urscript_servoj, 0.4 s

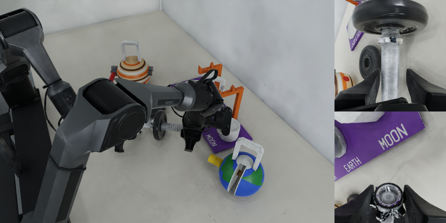R joints 15 123 -88 29 51 36, 418 -105 55, 7 39 -92, -60 -72 -35, 45. L joints -70 127 -70 64 59 -68, 295 5 35, 72 26 -65, -42 -58 -70, 41. Camera 126 -558 669, 31 64 -71, 89 -45 -1
servoj([0.2625, 2.1543, -1.5318, 0.5014, 0.8980, 0.6339]) # right
rq_move(139) # right
servoj([-1.2230, 2.2145, -1.2249, 1.1153, 1.0275, -1.1895]) # left
rq_move(151) # left

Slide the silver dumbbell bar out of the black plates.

servoj([0.2686, 2.1603, -1.5491, 0.4950, 0.9148, 0.6431]) # right
rq_move(255) # right
servoj([-1.2244, 2.2253, -1.2301, 1.1269, 1.0518, -1.2065]) # left
rq_move(255) # left
